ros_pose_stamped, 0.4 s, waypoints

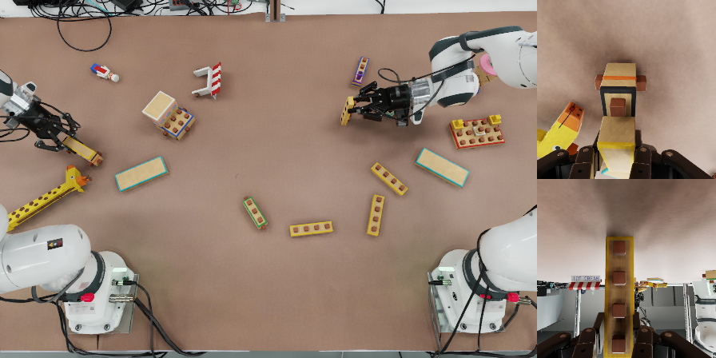R 513 -230 97, -3 97 -25, -100 -3 -1, 32. L 394 655 62, -25 -43 -87, 87 -49 -1, 32. Camera -89 23 1038, 35 1 -94, 0 -100 -1
right_pose: {position: {x: 0.5135, y: -0.2296, z: 0.0970}, orientation: {x: -0.571, y: 0.549, z: 0.437, w: 0.426}}
right_gripper: {position: 0.0316}
left_pose: {position: {x: 0.3945, y: 0.6547, z: 0.0620}, orientation: {x: 0.834, y: 0.488, z: -0.226, w: 0.126}}
left_gripper: {position: 0.0318}

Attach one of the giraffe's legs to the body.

right_pose: {position: {x: 0.5115, y: -0.2306, z: 0.0981}, orientation: {x: -0.572, y: 0.550, z: 0.437, w: 0.424}}
right_gripper: {position: 0.0000}
left_pose: {position: {x: 0.3944, y: 0.6547, z: 0.0619}, orientation: {x: 0.834, y: 0.488, z: -0.226, w: 0.126}}
left_gripper: {position: 0.0003}
